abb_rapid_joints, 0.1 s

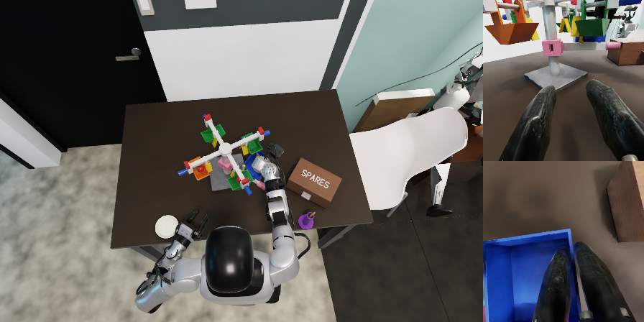R joints -69 -10 -2 53 73 43 -73, 426 -149 119, 41 -29 -86, -61 -80 -2, 3. L joints 22 53 -24 -8 -32 -36 -8, 232 124 102, 83 -56 -1, -56 -83 0, 30. Camera -102 -7 1198, 45 -2 -89, -4 -100 1
T_ROB_R: MoveAbsJ [-69.3,-10.3,-1.6,53.3,73.1,42.9,-73.3], vmax, fine, tool0;
T_ROB_R: g_MoveTo 3.0;
T_ROB_L: MoveAbsJ [21.7,53.1,-24.4,-7.6,-31.9,-35.5,-8.3], vmax, fine, tool0;
T_ROB_L: g_MoveTo 30.0;

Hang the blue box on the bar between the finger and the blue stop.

T_ROB_R: MoveAbsJ [-69.4,-10.3,-1.8,53.6,73.4,43.2,-73.3], vmax, fine, tool0;
T_ROB_R: g_MoveTo 0.0;
T_ROB_L: g_MoveTo 29.9;
